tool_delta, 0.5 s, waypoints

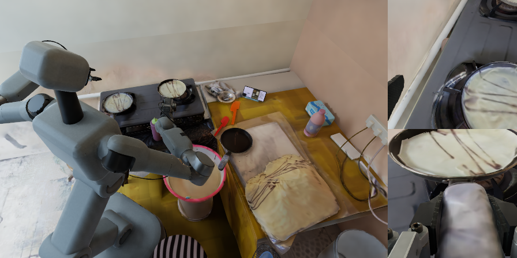R -157 1030 1106, 4 33 94, 100 2 -5, 38. L -591 886 1195, 66 58 48, 57 3 -82, 100. Camera 1196, -1 76 65, 100 1 0

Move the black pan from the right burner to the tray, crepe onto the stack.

R525517488498507523482
